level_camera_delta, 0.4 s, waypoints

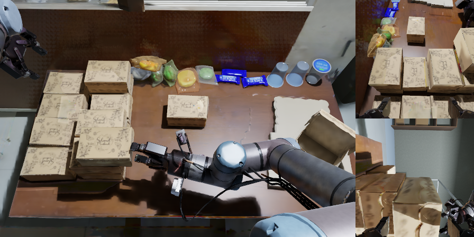R -127 767 313, -97 0 25, 0 -100 0, 87. L -401 648 537, 50 87 0, 0 -1 -100, 87. Camera 947, 1 87 49, 100 -1 0

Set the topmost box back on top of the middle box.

R470499508500500500501 L500500500500500500501
